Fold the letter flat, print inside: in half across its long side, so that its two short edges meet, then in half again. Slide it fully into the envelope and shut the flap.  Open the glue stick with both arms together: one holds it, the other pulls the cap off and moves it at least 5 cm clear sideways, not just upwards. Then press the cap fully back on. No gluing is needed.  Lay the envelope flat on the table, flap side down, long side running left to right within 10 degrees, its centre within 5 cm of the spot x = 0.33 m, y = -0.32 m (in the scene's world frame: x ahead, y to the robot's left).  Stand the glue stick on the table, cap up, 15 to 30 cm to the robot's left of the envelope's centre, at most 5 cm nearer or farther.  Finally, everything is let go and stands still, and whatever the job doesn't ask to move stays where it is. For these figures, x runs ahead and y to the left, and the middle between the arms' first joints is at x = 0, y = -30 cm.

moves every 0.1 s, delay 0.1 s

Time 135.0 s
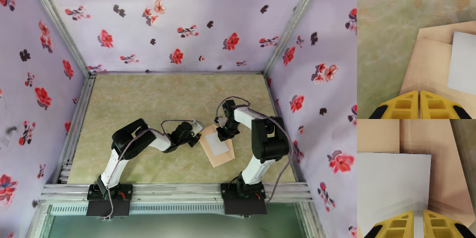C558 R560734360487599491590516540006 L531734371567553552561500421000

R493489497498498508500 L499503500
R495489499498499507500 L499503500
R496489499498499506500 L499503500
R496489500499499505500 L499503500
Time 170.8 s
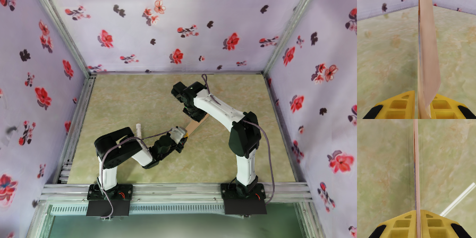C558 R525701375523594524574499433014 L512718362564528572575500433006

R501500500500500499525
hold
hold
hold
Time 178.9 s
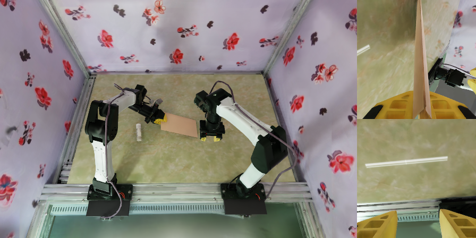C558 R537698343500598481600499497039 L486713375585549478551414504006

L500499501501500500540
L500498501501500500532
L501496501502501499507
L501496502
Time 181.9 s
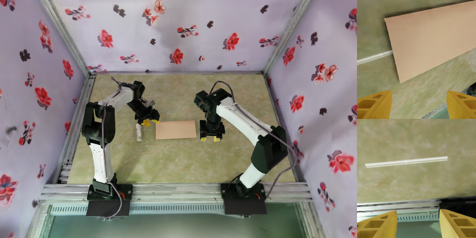C558 R537698343500598481600499497039 L468718374547586481588453503050

L453508488498491530500
L454510486498491530500
L456510486498491528500
L462509488497492524500
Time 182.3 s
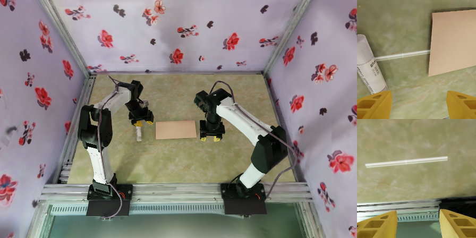C558 R537698343500598481600499497039 L458719372526595486597475508050

L469512490497493521500
L475514491497494518500
L479515491498494516500
L482514493498495514500
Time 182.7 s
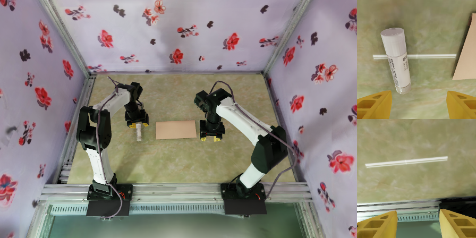C558 R537698343500598481600499497039 L452721370513598485599489512050

L486510496500496511500
L490510499500497509500
L493512499500497508500
L495514499501497508500
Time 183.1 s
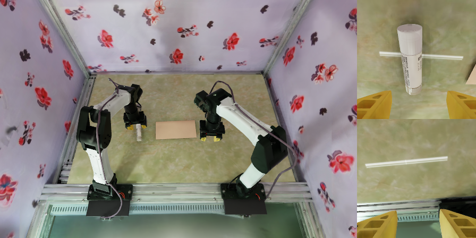C558 R537698343500598481600499497039 L449723369508599485599495515050

L495514499500498507500
L495512499500498506500
L495509500500498505500
L495509500500498505500
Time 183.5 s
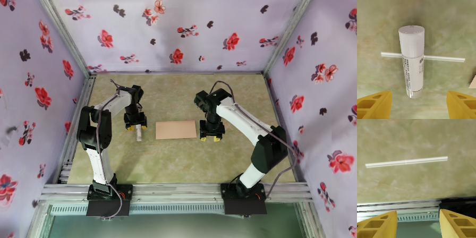C558 R537698343500598481600499497039 L449724369506599485599496515050

L495509499499498505500
L495509498499498505500
L496508498499499504500
L498507499499499503500
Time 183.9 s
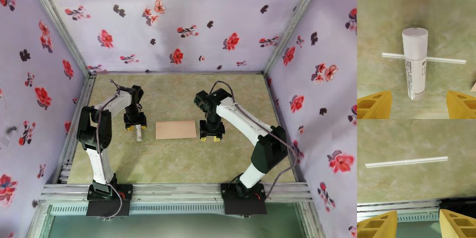C558 R537698343500598481600499497039 L448725369504599486599499516050

L499505500
L499504500
L500504499
L500503499
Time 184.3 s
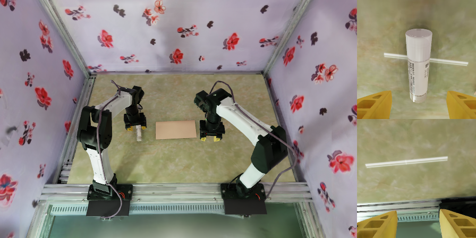C558 R537698343500598481600499497039 L448725369502599486599500517050

L500502499
hold
hold
hold
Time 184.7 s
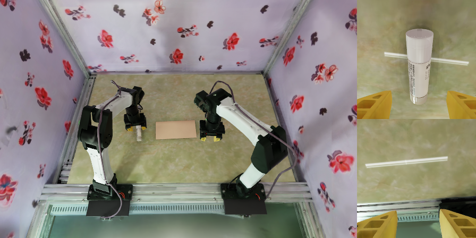C558 R537698343500598481600499497039 L448726369502599485599501517050

L500502499
L500504498
L501508496
L501511496
L501514497
L501515500
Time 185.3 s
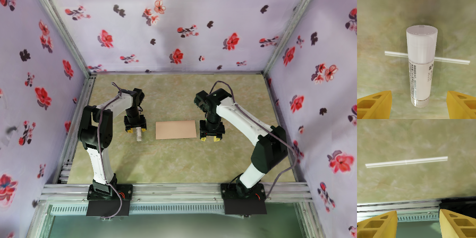C558 R537698343500598481600499497039 L448729367501599484599501516050

L502513501
L502511502
L502509503
L502509502
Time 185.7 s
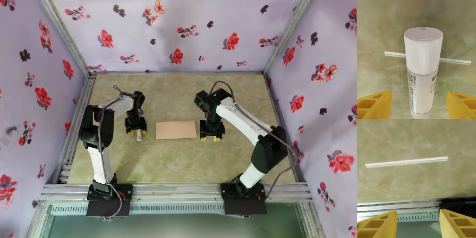C558 R537698343500598481600499497039 L448733367502599484599501516050

L501509502
L501508501
L501507501
L501505501
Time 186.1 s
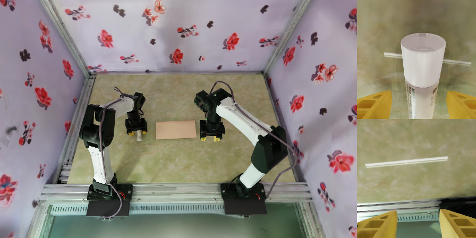C558 R537698343500598481600499497039 L448735367502599485599501516050

L501503501
hold
hold
hold
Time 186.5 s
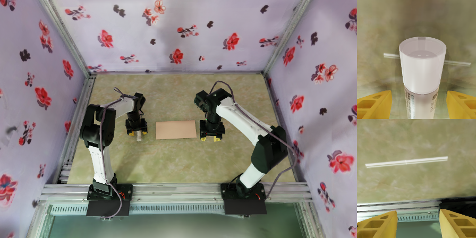C558 R537698343500598481600499497039 L448736367502599485599501516050

hold
hold
L501500500500499500460
L501500500500499500460
L501500500500499500469
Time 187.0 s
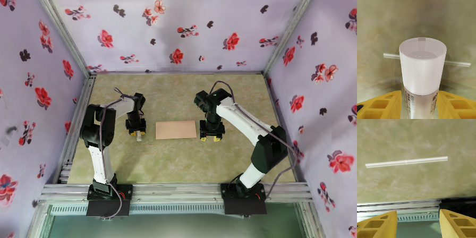C558 R537698343500598481600499497039 L448736367502599485599501517024

L500500500500500500477
L500500500500500500477
L500500500500500500477
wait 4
R500500500500500500524 L500497500
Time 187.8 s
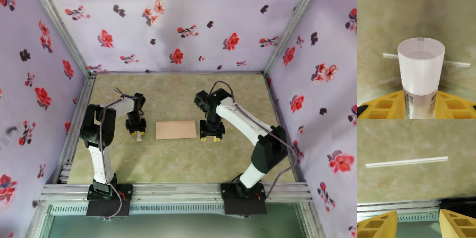C558 R537698343500598481600499497039 L448736367502599485598501517024

R500500500500500500524 L500495500
R500500500500500500513 L500488500
L500482500
L504474499502500500490
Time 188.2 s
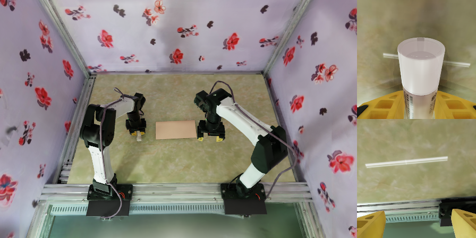C558 R537698343500598481600499497062 L448736367502599485598501517024

L507467499505501500490
L516460500513501500490
L522454500521502500490
L526455498526502501490
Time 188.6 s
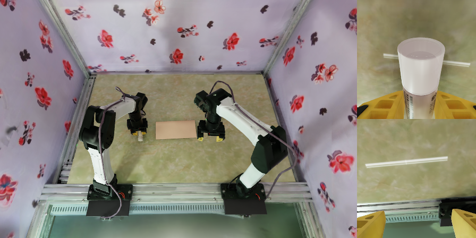C558 R537698343500598481600499497062 L453730365501600491599500515024

L527461498528501501490
L527468503530499501490
L526472507532498501490
L527478510533498500490
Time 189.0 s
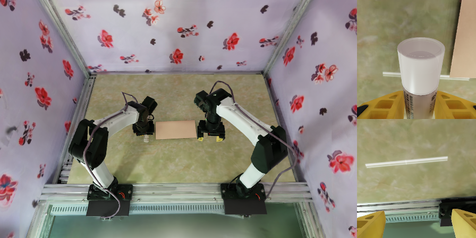C558 R537698343500598481600499497062 L463722360499599514600500509025

L528482512535498499490
L529484515536497498490
L531483516537497497490
L533480518538497496490
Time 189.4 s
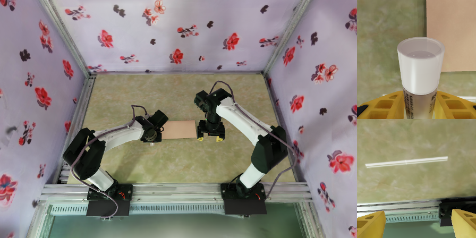C558 R537698343500598481600499497062 L471725356496593537600503504025

L534477519539497494490
L534475518539497494490
L534475517539497493490
L535477516538496494490
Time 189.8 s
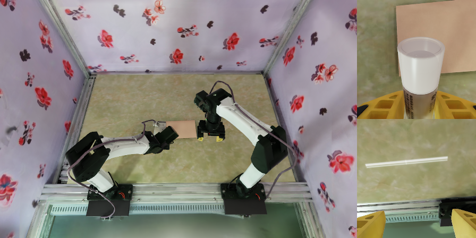C558 R537698343500598481600499497062 L482724355499578563600503499025

L533480514537496494490
L533480513537496494490
L533478511538497493490
R498501501 L534476510538497493490
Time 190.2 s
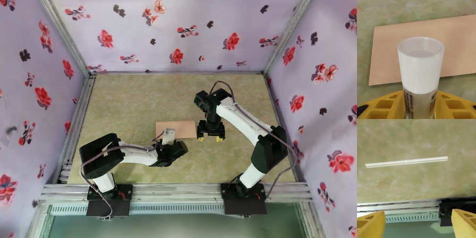C558 R537698343500598481600499497062 L492726355501557582600505496025

R497501502 L534474508537497493490
R486504506 L531473507535497493490
R476507511 L527476505532497493490
R464509517 L519482505525497494490
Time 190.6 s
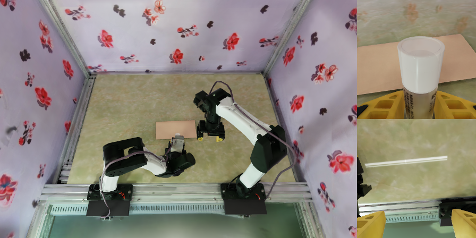C558 R535700343502598479600497497062 L502727355504530595600506494025

R457508521 L512487504518497494490
R463505518503501502500 L507489504511498495490
R462505517503502502500 L504493503507498496490
R462505516502502502500 L502497502505498497490
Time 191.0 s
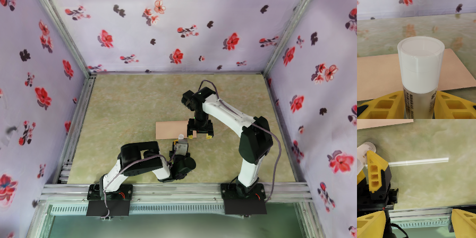C558 R525703348503598480600497499063 L505727356504518598600504496025

R463504515502502502500 L501499502504498497490
R467505513 L501500501502499498490
R472503510 L501501501
R475502509 L501503501
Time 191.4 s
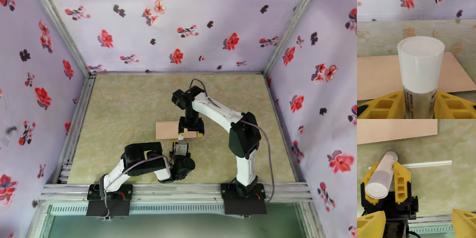C558 R515706353502598482600497499063 L505727356503515599600500497025

R478501507 L501503501
R481501504 L501504501
R485500503 L501504501
R487500501 L501505501
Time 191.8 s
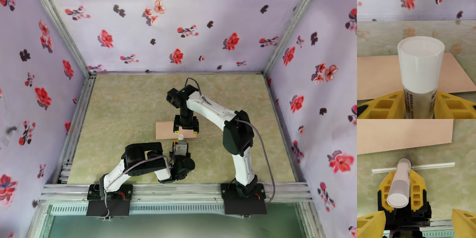C558 R510707355502598483600498498063 L505727356502514599600499498025

R487500501 L501505501
R486500502 L501506501
R486501501 L501506501500501503490
R489500499 L501506501500501503490
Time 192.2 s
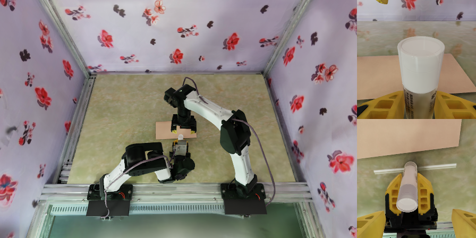C558 R507708357501599483600499498063 L505727356502514599600498498025

R493499498 L501506500500501504490
R495498497 L501506500499501504490
R496498497 L501506500499501504490
R496498496 L501506501499501504490
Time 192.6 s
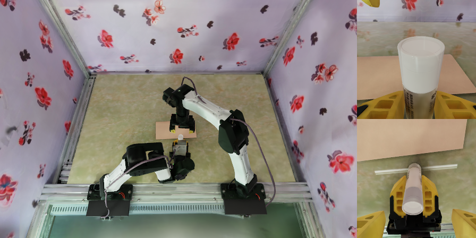C558 R506708357501599483600499498063 L505727356502513599600498498025

R496498496 L501506500499501504490
R497499496 L501506500499501504490
R500499496 L502506501499501503490
R502500496 L501505500499501503490
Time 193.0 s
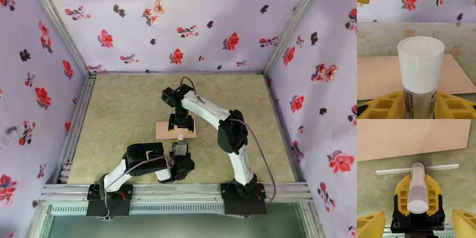C558 R505708356500599483600500497063 L505727356502513599600498498025

R502499498 L501505500499501503490
L501505501499501503490
L501505501499501503490
L501505500499501503490
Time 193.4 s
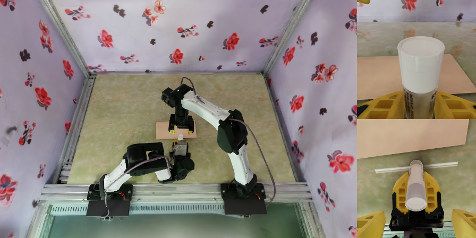C558 R506707356501598482600499497063 L505727356502513599600498498025

L501506500499501503490
R499501499 L501505501499501503490
R498502497 L501506501499501503490
R498505495 L501505500499501503490
R497508493 L501506501499501503490
R498514495 L501505501499501503490
R498516498 L501505501499501503490
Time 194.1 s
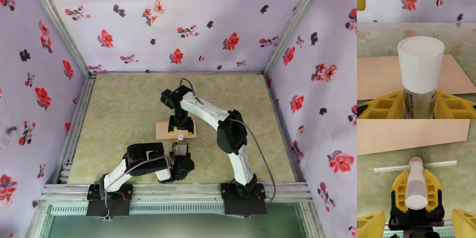C558 R506709353503598480600496497063 L505727356502513599600498498025

R497514502502501502500 L501505501499501503490
R496512504503501503500 L501505500499501503490
R495511505503501503500 L501506500499501504490
R496512505503500503500 L501506500499501504490
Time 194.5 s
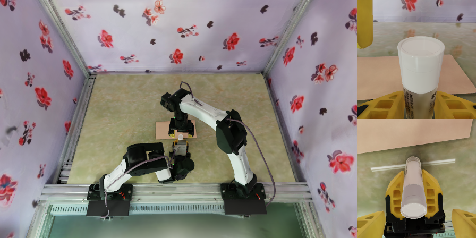C558 R506713353504598479600495497063 L505727356502513599600498498025

R496511504503500503500 L501505501499501503490
R496512504502500503500 L501505501499501503490
R496511504502500503500 L501505501499501503490
R496509504503500503500 L501505500499501503490
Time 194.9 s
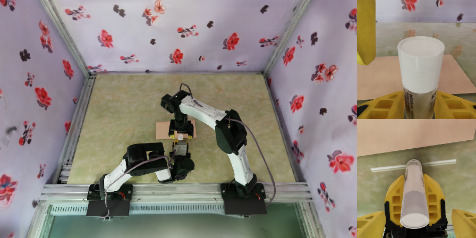C558 R506715353503598480600496497063 L505727356502513599600498498025

R497508504502500502500 L501505500499501503490
R498506503502500502500 L500506501499501503490
R497504503502500502500 L501506501499501503490
R497505503502500502500 L501506500498501503490
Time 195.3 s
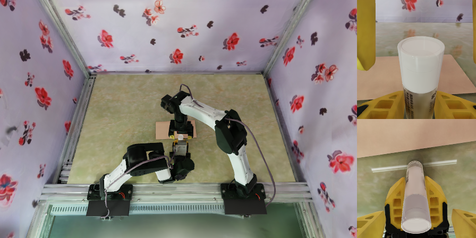C558 R505716353503598480600496497063 L505727356502513599600498498025

R498504503502500502500 L500506500498501503490
R498504503 L501505501499501503490
R499501502 L501505501498501503490
R499499502 L501505501498501503490
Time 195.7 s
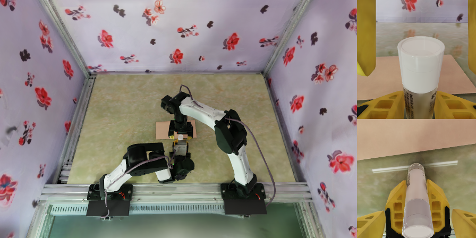C558 R505717353502598481600497497063 L505727356502513599600498498025

L501505500498501503490
R500498501 L501505500498501503490
R501497500 L501505501498501503490
R501497500 L501505501498501503490
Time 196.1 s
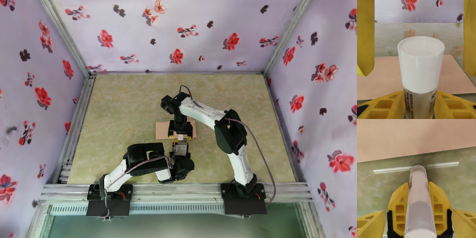C558 R505718354501598481600498497063 L505727356502513599600498498025

R501497500 L501505500499501503490
R501497500 L501505500498501503490
R501498500 L501505500498501503490
R501498500 L501505501498501503490
R501498500 L501505500498501503490
R501498500 L501505500498501503490
R501498500 L501505501498501503490
R501498500 L501505501498501503490
R501498500 L501505501499501503490
R501498500 L501505500498501503490
L501505500498501503490
L501505500498501503490
L501505501498501503490
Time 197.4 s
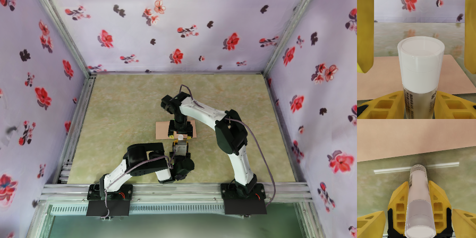C558 R505717354501598481600498497063 L505727356502513599600498498025

L501505500498501503490
R500500500500500500460 L500506500498501504490
R500500500500500500460 L500507500498501504490
R500500500500500500460 L498513499497502507490
R500500500500500500475 L497520498495503511490
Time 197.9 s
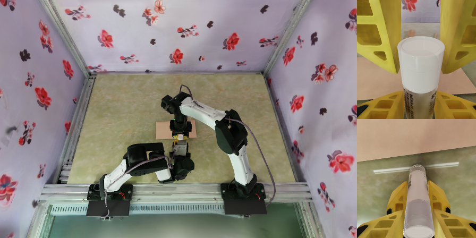C558 R505717354501598481600498497024 L505727356502513599600498498025

R499500500500500500476 L495527496494505514490
R499500500500500500476 L492534495492506517490
R500496500500500500476 L490541494491507520490
R500492500 L488547492489508523490
R500486500 L489548492489508524490
R500481500 L490548492489508524490
R500479501 L490548492489508524490
R500476501 L490548492489508524490
R500474500 L489548492489508524490
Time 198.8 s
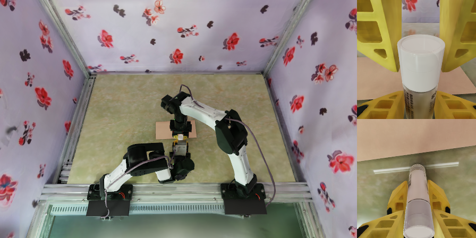C558 R505716354501598481600498497024 L505727356502512599600498499025

R499472500 L490548492489508524490
R500480500 L490548492489508524490
R500485501 L489548492489508524490
R502486499 L490548492489508524490
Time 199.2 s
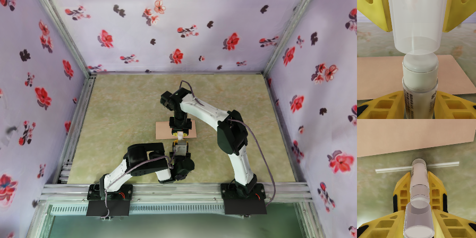C558 R504710354500598482600499497024 L505727356501512599600498499025

R502487499 L490548492489508524490
R502491499 L490548492489508524490
R502493499 L489548492489509524490
R501494500 L489548492489509524490
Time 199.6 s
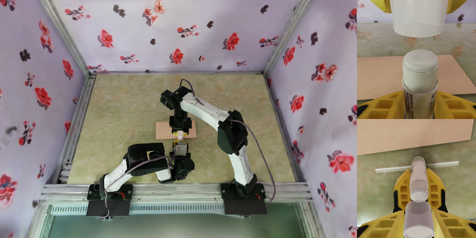C558 R505709354501598481600499497024 L505727356501512599600498499025

R500494500 L490547492489509523490
R500494500 L490547492489509523490
R500496500 L489547492489508523490
L489547492489508523490
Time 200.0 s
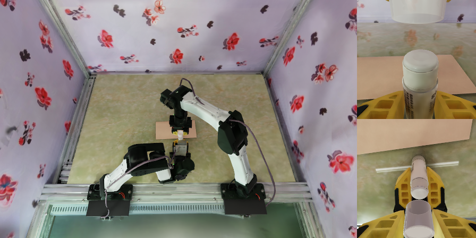C558 R504707354500598482600499497024 L505727356501512599600498499025

L489547492489508523490
L489547492489509523490
L489547492489509523490
L490547492489508523490
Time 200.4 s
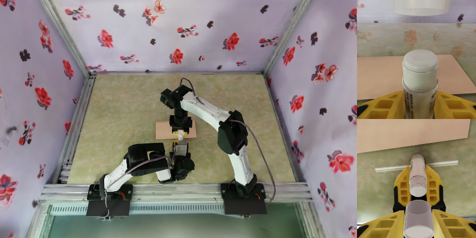C558 R505706354501598481600499497024 L505727356501512599600498499025

L489547492488508523490
L489547492488508523490
L489547492488508523490
L489547492488509523490
L489547492488509523490
L489547492488509524490
L489547492488509524490
L489547492488509523490
L489547492488509523490
L489547492488509523490
L489547492488509524490
L489547492488509524490
L489547492488509524490
L489547492488508523490
R507501502 L490543493489508522490
R515501504 L491539493490507520490
R530501507 L493532495492506516490
R542501508 L495525496494505512490
R536496510502499502490 L495525496494505512490
R535491513505498504490 L497517497495504508490
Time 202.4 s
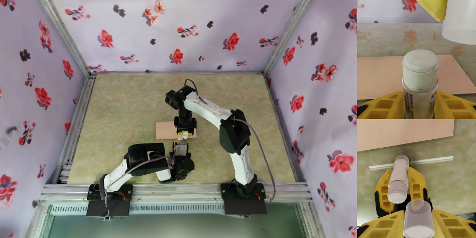C558 R514709354504597476600494494024 L505727356501512599600498499025

R535491513505497504490 L499510498497503505490
R530494510504497503490 L499510498497503505490
R524495511505498503490 L499506499498502503490
R517497508505497502490 L500501500499501500490
